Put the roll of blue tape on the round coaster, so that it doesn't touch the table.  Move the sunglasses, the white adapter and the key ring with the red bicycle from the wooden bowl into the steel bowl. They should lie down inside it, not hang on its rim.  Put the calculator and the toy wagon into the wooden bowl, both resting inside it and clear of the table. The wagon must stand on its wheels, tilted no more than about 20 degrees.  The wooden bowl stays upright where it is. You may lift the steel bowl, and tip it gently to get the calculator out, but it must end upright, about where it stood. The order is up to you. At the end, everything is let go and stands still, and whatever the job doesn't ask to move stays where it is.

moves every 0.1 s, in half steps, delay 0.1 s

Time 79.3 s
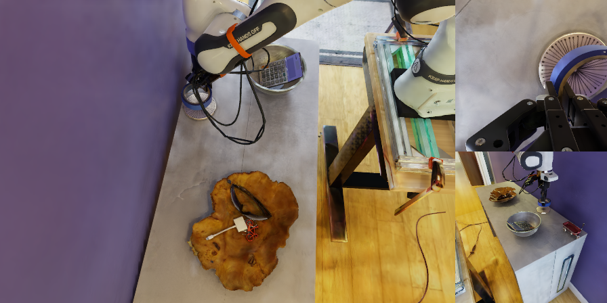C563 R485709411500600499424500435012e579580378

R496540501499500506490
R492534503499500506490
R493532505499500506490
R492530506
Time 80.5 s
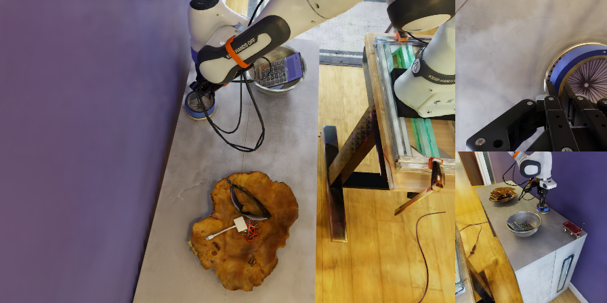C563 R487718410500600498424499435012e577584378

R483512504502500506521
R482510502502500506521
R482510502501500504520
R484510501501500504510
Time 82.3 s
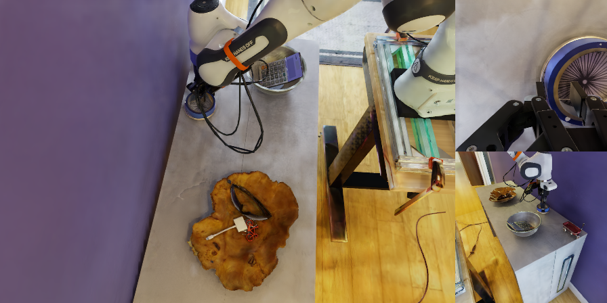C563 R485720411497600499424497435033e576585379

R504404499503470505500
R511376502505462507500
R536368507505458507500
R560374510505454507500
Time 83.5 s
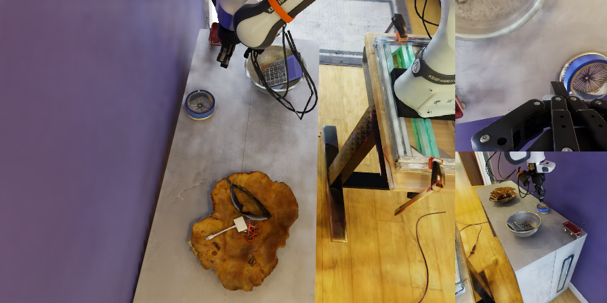C563 R500693421486599502469498405000e595558387

R615476526501466504500
R615476526500466507500
R612482525500464507500
R606488524500464507500
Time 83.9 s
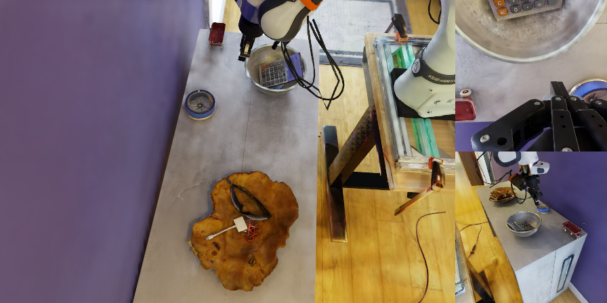C563 R515692427483598503488500401000e604551394

R584490513499472506500
R564504505496480505500
R548514499496486505500
R539522500498490504500
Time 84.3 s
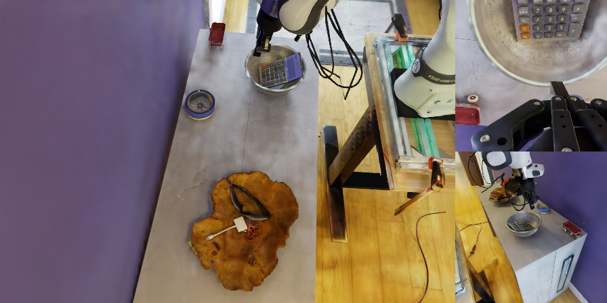C563 R524693430481598501499501400000e608547398

R531522503499492503500
R525518505
R518518505
R512520504
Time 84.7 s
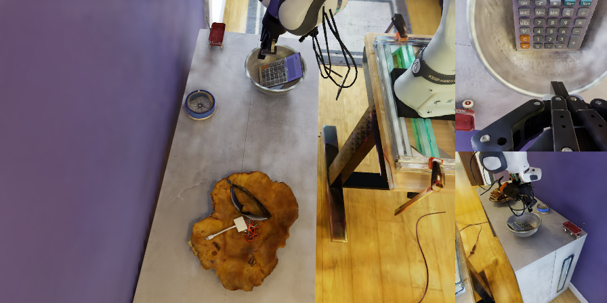C563 R527695430479598499504500400000e608548400

R509522503
R507524503
R503524505
R499520506
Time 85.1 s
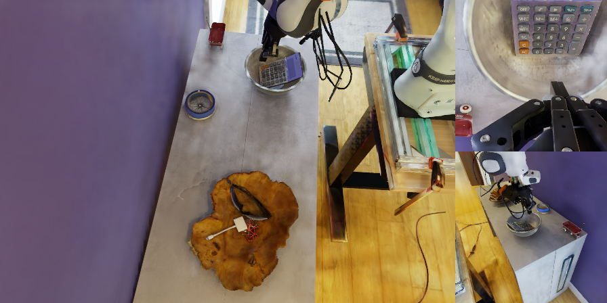C563 R528698430479598499504500400000e606549399

R497514507
R496508508
R497504507
R497502507
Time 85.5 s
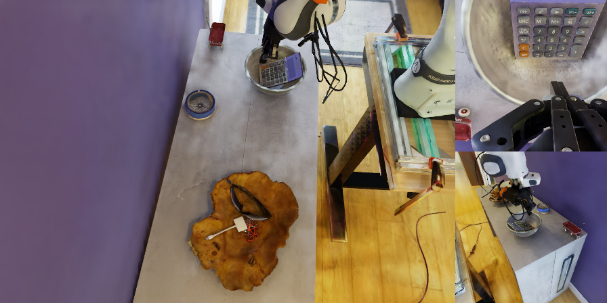C563 R528700430480598499504500400000e604550399

R499502506
hold
hold
hold
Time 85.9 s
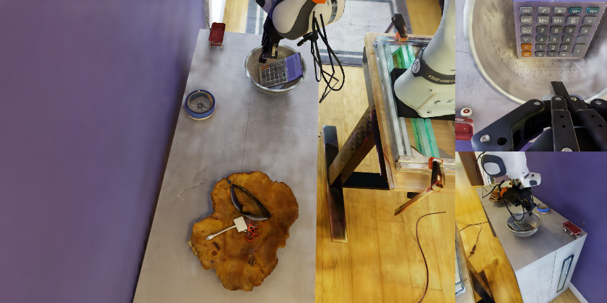C563 R528700431479598499504500400000e603550399

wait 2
R496520498
R492540498
R489558498
R487570502
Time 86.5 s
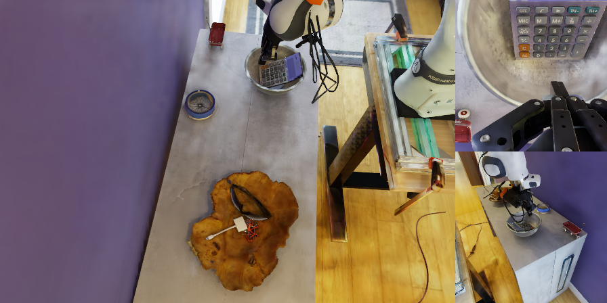C563 R528703430479598499504499400000e600552399

R485566503
R483558504
R482550505
R482544505
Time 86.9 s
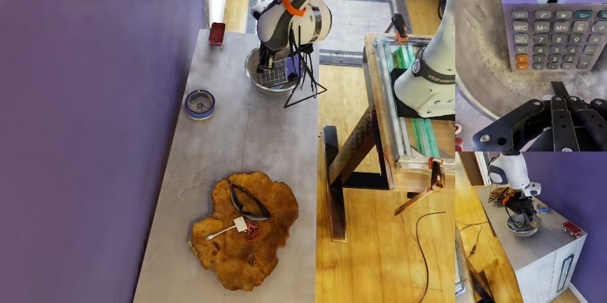C563 R527712430480598499504500400000e593557399

R486538505
R492534506
R501526504
R508518504
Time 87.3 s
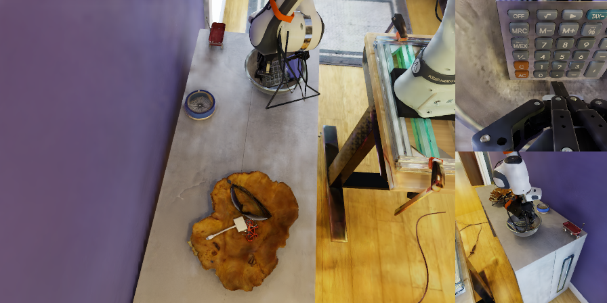C563 R526717430480598499504500400000e588561400

R505508504
R508504504
R509504503
R509504503
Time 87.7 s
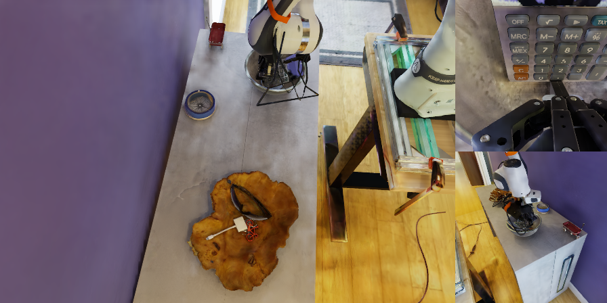C563 R527719430480598499504500400000e587563401

R512504504
R515504504
R515504504
R511502505
